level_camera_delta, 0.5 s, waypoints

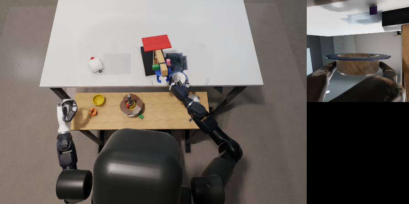R 140 964 519, 17 18 97, -98 -6 18, 71, tips 0 73 171, 6 156 175, -6 102 117, -26 105 118, -44 107 116. L -390 940 390, 62 -22 75, -78 -15 60, 0, tips -6 92 178, -5 120 179, 9 98 122, 27 101 123, 45 104 119. Camera 1085, 0 93 37, 100 0 0

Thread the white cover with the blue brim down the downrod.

R428486461500476498455r500500500l500500500 L500500500500500500501t500500500i500500500
